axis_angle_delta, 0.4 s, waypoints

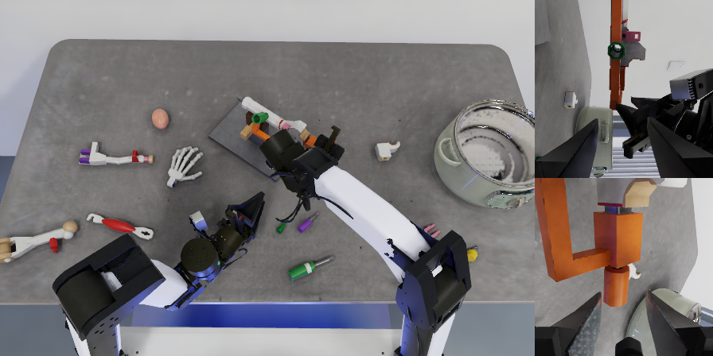R 414 -145 164, 60 -45 -67, 54 -40 74, 33. L 317 4 145, 79 -61 2, 1 4 100, 38. Camera -1 4 928, 43 -2 -90, 0 -100 2

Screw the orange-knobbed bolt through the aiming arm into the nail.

right position: 0.5 -1.3 3.7; rotation: 0.43 0.11 0.90 12.4; gripper: 3.4
left position: 0.0 0.0 0.0; gripper: 3.9
